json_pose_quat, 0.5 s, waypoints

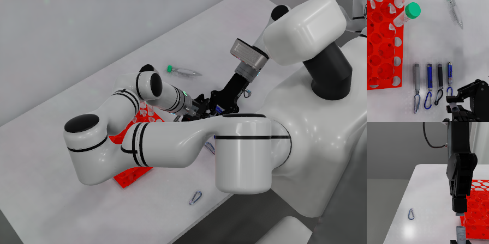R 290 -38 101, 0 82 -57, 100 0 0, 12. L 289 -3 149, -1 -59 -81, 0 -81 59, 3. Camera -217 565 1118, 43 -42 -80, -70 -72 0
{"right": {"position": [0.290, -0.038, 0.101], "rotation": [0.326, -0.628, -0.627, -0.326], "gripper": 0.012}, "left": {"position": [0.289, -0.003, 0.149], "rotation": [0.310, 0.951, -0.003, -0.002], "gripper": 0.003}}

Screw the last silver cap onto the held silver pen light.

{"right": {"position": [0.290, -0.039, 0.100], "gripper": 0.000}, "left": {"position": [0.290, -0.010, 0.139], "rotation": [0.334, 0.942, -0.005, 0.001], "gripper": 0.000}}
